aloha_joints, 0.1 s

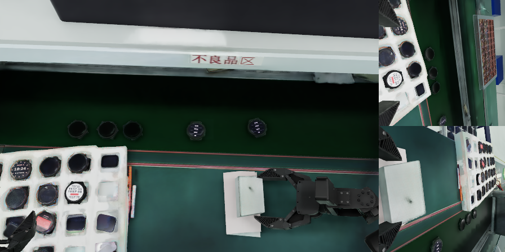R joints 6 -57 24 -92 -24 -15 56, 325 -182 53, 10 87 -49, 99 -11 0, 94. L joints 55 8 45 -159 24 49 -34, 266 331 198, 78 -22 -59, -25 -97 3, 108. Camera 167 -27 878, 38 1 -93, 4 -100 0
[0.954, 0.131, 0.785, -2.781, 0.414, 0.852, -0.597, 1.00, 0.109, -0.989, 0.424, -1.611, -0.412, -0.261, 0.969, 0.87]

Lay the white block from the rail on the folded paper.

[0.954, 0.131, 0.785, -2.781, 0.414, 0.852, -0.597, 1.00, 0.126, -0.978, 0.406, -1.607, -0.405, -0.270, 0.981, 0.70]
